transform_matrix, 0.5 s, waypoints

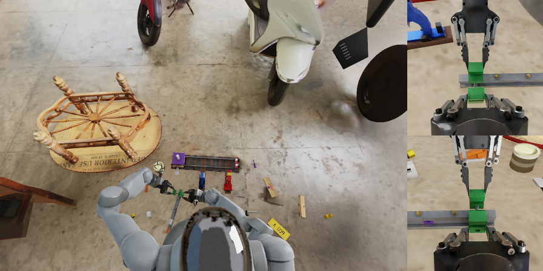R 367 178 26, 19 69 -70, 97 -26 0, 30. L 385 244 54, -13 -49 -86, -97 25 0, 30. Camera 46 17 1541, 47 1 -88, 0 -100 -1
right matrix: 0.177 0.967 0.186 0.367 0.675 -0.256 0.692 0.178 0.717 0.003 -0.697 0.026; gripper: 0.030
left matrix: -0.213 -0.969 -0.128 0.385 -0.834 0.248 -0.493 0.244 0.509 0.002 -0.861 0.054; gripper: 0.030

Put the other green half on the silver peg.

right matrix: 0.178 0.966 0.185 0.368 0.678 -0.257 0.689 0.182 0.713 0.002 -0.701 0.026; gripper: 0.000
left matrix: -0.213 -0.969 -0.129 0.385 -0.833 0.249 -0.493 0.244 0.510 0.002 -0.860 0.054; gripper: 0.000
